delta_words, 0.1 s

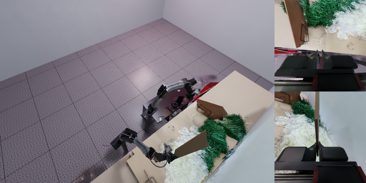R 334 1222 163, 98 5 20, 20 -52 -83, 5. L 589 1185 714, 54 58 -61, -74 -1 -67, 14. Camera 1431, 0 82 57, 100 0 0

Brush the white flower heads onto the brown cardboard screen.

R left 36 down 11 near 2 tipaway 8 cw 7 tipleft 2 close 5 L right 0 close 1
